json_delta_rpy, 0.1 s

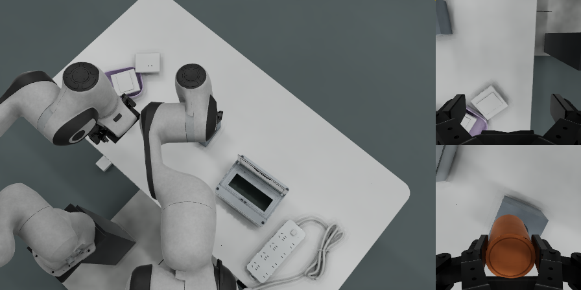R 522 123 200, 4 0 -100, -49 87 -3, 43. L 330 252 315, 1 2 -100, -100 0 -1, 85. Camera 224 -202 1424, 21 18 -96, 66 -75 0

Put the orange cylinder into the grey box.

{"right": {"position": {"x": -8.7, "y": -11.1, "z": -0.5}, "rotation": {"roll": 0.3, "pitch": -0.4, "yaw": -1.4}, "grip": 0.04}}
